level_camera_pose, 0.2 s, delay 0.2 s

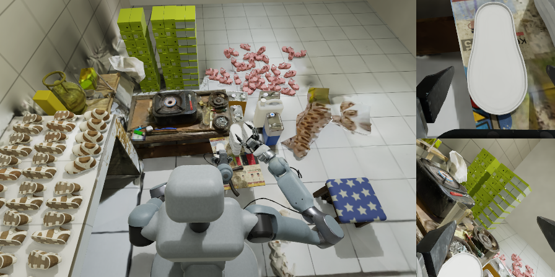R 172 1013 724, -60 -4 80, 59 -69 41, 86. L 71 1273 689, 0 69 72, 100 0 1, 93. Camera 1580, -1 84 55, 100 1 0
R543753431440496580559431541086 L518818422500569572600500501093

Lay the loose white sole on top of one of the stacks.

R545753436435497576552425541086 L518818422500569572600500501092
